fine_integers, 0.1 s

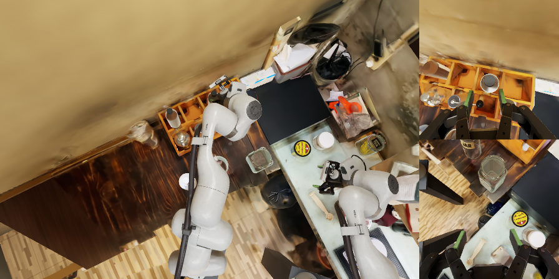R 528 -92 266, 0 47 -88, 100 0 0, 83. L 729 452 319, 31 49 -82, 85 -52 1, 49. Camera 282 342 1552, 20 6 -98, 31 -95 0
52787,-9156,26594,-19433,-19484,-4853,8287,72906,45156,31856,-23970,-13428,-7643,4895

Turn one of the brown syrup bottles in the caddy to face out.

52769,-9156,26636,-19451,-19469,-4855,8307,74540,46669,32940,-22893,-14473,-7360,4880
